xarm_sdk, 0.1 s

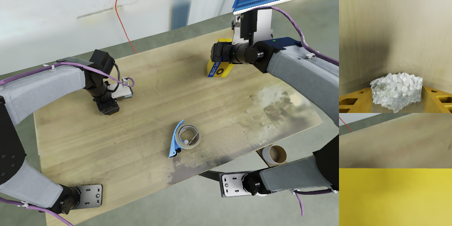R 463 -267 137, 63 -4 -77, -6 -100 0, 83. L 333 193 15, 1 -1 -100, -93 -37 -1, 46. Camera 88 -6 610, 31 -5 -95, -7 -100 3
right.set_servo_cartesian([463.3, -266.8, 137.3, 179.8, -39.4, -3.5])
right.set_gripper_position(762)
left.set_servo_cartesian([332.5, 192.8, 14.6, -179.6, -0.6, -68.1])
left.set_gripper_position(422)

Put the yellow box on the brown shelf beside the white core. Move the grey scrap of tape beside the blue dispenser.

right.set_servo_cartesian([459.6, -267.3, 146.0, 179.8, -38.4, -3.5])
right.set_gripper_position(385)
left.set_servo_cartesian([325.7, 195.2, 25.2, -180.7, 0.4, -67.6])
left.set_gripper_position(8)
